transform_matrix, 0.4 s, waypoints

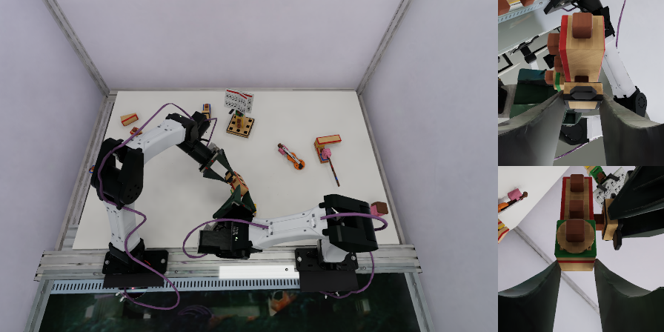R 172 -32 169, 90 8 -43, 25 72 65, 31. L 228 5 166, -44 -75 -49, 56 -65 51, 31. Camera -154 -36 928, 48 -3 -88, -2 -100 2
right matrix: -0.356 0.247 0.901 0.172 0.691 0.719 0.076 -0.032 -0.629 0.649 -0.427 0.169; gripper: 0.031
left matrix: 0.705 0.559 -0.435 0.228 0.053 -0.654 -0.754 0.005 -0.707 0.509 -0.491 0.166; gripper: 0.031

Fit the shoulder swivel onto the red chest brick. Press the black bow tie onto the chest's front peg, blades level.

right matrix: -0.353 0.249 0.902 0.173 0.693 0.718 0.074 -0.033 -0.629 0.651 -0.426 0.170; gripper: 0.000
left matrix: 0.702 0.555 -0.446 0.225 0.049 -0.663 -0.747 0.004 -0.711 0.502 -0.493 0.166; gripper: 0.000
